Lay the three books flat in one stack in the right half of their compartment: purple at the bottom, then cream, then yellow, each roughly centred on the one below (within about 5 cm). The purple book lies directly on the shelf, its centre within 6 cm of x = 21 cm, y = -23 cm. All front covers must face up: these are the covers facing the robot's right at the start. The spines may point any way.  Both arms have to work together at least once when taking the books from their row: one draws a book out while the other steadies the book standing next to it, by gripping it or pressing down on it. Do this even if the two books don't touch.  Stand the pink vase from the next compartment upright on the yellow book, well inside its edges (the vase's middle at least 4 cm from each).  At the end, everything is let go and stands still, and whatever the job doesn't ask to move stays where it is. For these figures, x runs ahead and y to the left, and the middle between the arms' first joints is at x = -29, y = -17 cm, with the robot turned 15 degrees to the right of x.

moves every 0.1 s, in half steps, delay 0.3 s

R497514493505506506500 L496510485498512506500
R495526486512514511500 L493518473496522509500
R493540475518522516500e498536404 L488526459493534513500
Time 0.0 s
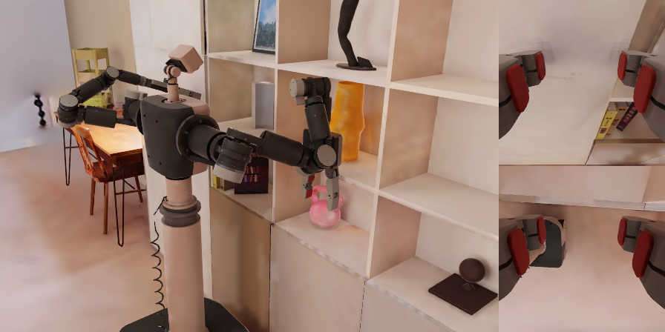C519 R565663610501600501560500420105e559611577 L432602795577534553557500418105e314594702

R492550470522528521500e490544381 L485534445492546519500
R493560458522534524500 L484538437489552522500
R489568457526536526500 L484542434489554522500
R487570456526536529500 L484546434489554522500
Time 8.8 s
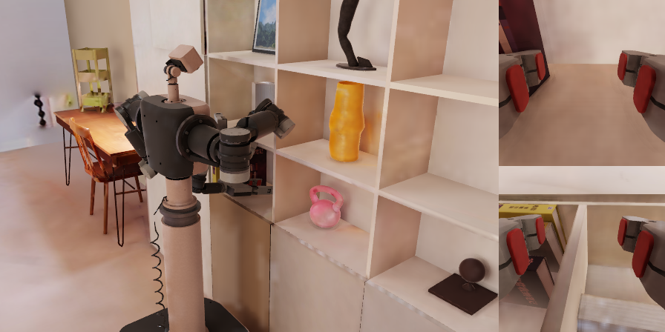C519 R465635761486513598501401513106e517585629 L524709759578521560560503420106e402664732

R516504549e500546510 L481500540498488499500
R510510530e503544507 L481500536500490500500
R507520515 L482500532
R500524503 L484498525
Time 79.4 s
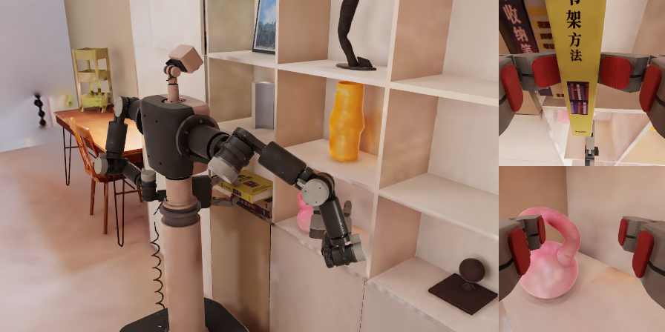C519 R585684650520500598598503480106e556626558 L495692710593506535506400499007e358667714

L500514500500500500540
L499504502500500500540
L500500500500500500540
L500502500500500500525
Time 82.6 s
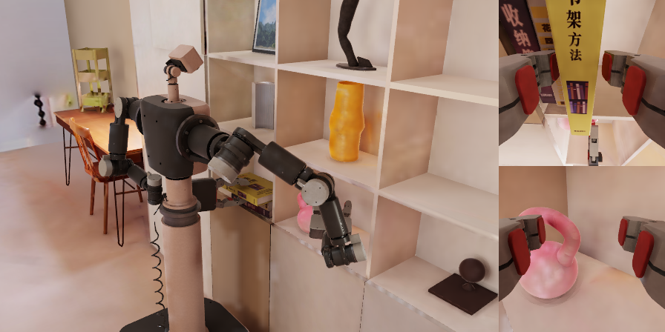C519 R585684650520500598598503480106e556626558 L498695713593504535505400499067e361667714

L455478463497504508500
L488452455495508514500
L515452476495506511500
L532464496496506509500
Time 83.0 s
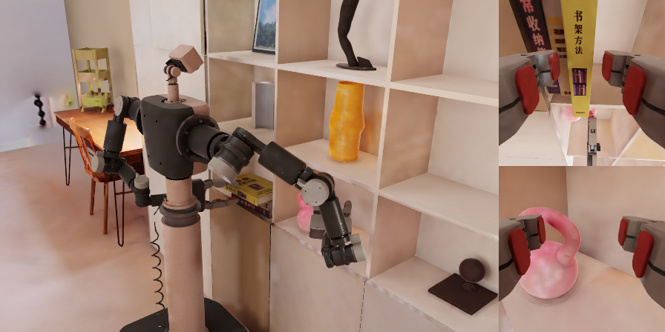C519 R585684650520500598598503480106e556626558 L485695707594506535507400499068e354665713

L543480516
L544494532
L546500536
L547498534
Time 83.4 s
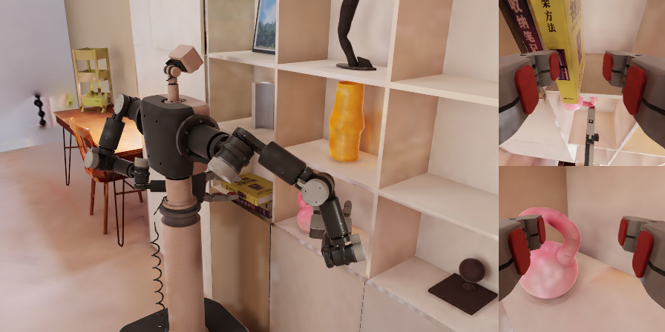C519 R585684650520500598598503480106e556626558 L489686703594514530514401501068e348662712

L541498532
L538498530
L508482513
L478464499
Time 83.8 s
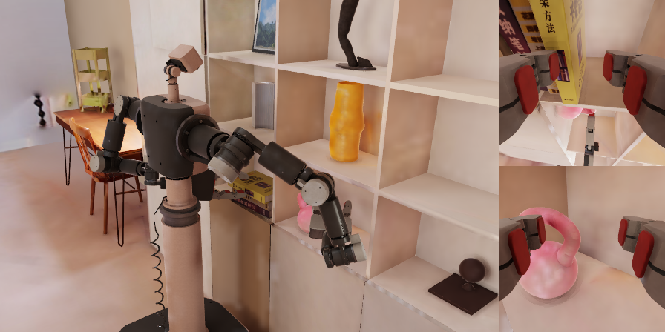C519 R585684650520500598598503480106e556626558 L498687709594515530515401501068e352665714

L469466492
L470470490
L482482494
L496496499
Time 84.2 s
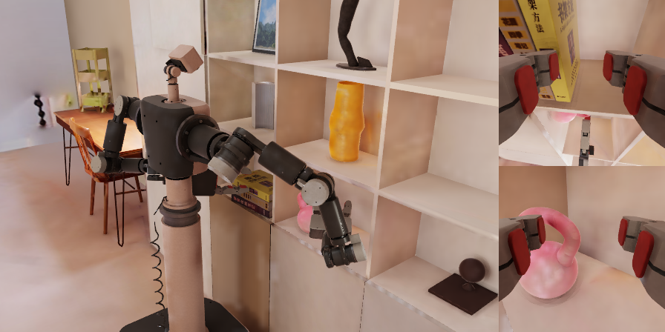C519 R585684650520500598598503480106e556626558 L499681711594514530514401501068e352665714

hold
hold
hold
hold
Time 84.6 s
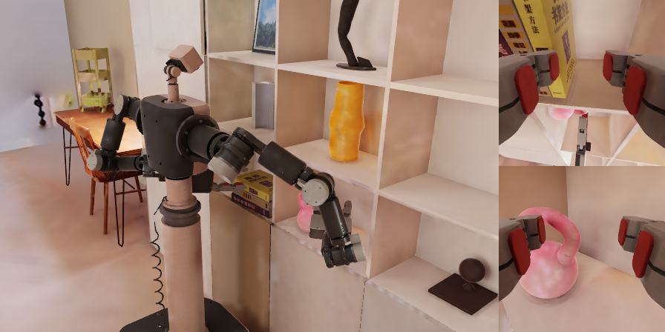C519 R585684650520500598598503480106e556626558 L496678710594514530514401501067e349663714

hold
hold
hold
hold
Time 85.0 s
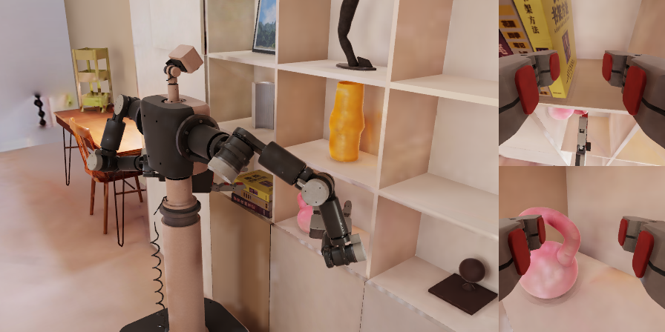C519 R585684650520500598598503480106e556626558 L496678710594514530514401501067e349663714

hold
hold
hold
hold
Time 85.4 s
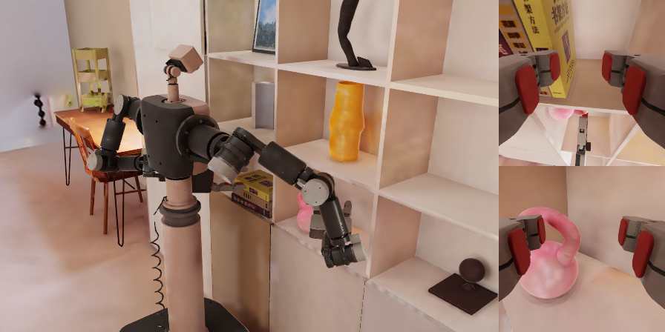C519 R585684650520500598598503480106e556626558 L496678710594514530514401501067e349663714

hold
hold
hold
hold
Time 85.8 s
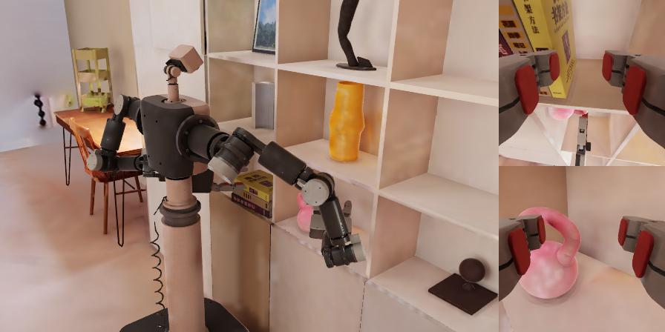C519 R585684650520500598598503480106e556626558 L496678710594514530514401501068e349663714

hold
hold
hold
hold
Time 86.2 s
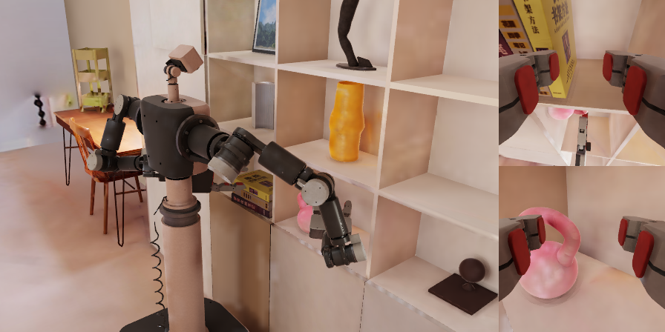C519 R585684650520500598598503480106e556626558 L496678710594514530514401501068e349663714

hold
hold
hold
hold
